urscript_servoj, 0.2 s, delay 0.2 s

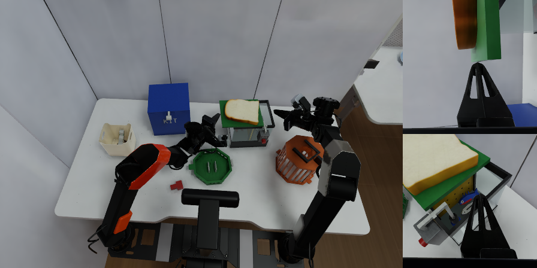R joints -8 110 -80 3 53 -29, 459 -256 194, 60 72 -34, 77 -64 0, 0. L joints -44 122 -66 -53 11 89, 444 -29 170, 86 -51 -8, -7 4 -100, 0. Camera -150 5 933, 55 3 -84, 6 -100 0
servoj([-0.1411, 1.9237, -1.3878, 0.0577, 0.9253, -0.4991]) # right
rq_move(255) # right
servoj([-0.7616, 2.1243, -1.1529, -0.9309, 0.1916, 1.5584]) # left
rq_move(255) # left

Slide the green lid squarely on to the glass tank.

servoj([-0.8325, 2.2314, -1.3704, -0.8078, 0.2599, 1.5567]) # left
